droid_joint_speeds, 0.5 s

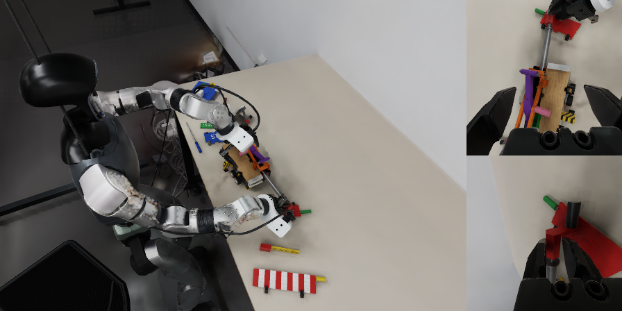R joints -34 -12 -26 29 92 24 -41, 436 -214 49, 81 6 -58, -57 -5 -82, 17. L joints -95 11 -64 29 -36 72 -33, 369 -71 151, 42 -29 -86, -90 -26 -35, 82. Camera 117 -545 792, 26 58 -77, 92 -40 0

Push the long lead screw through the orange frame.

[-0.26, 0.02, 0.05, 0.09, -0.04, -0.12, -0.54, 1.00, 0.00, 0.00, 0.00, 0.00, 0.00, 0.00, 0.00, 0.00]
